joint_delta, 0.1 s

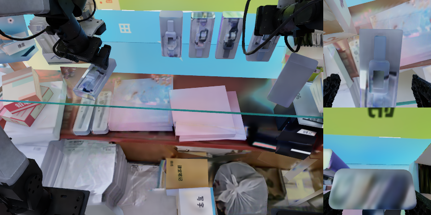R joints 14 99 69 -12 9 8, 476 -224 151, 76 1 -65, 1 -100 0, 70. L joints -6 103 75 -46 -2 7, 387 277 74, 27 1 -96, -22 -97 -7, 94. Camera -81 -4 539, 56 10 -82, 10 -99 -5

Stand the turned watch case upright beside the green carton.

R499509507499497500481 L500509508477502500501
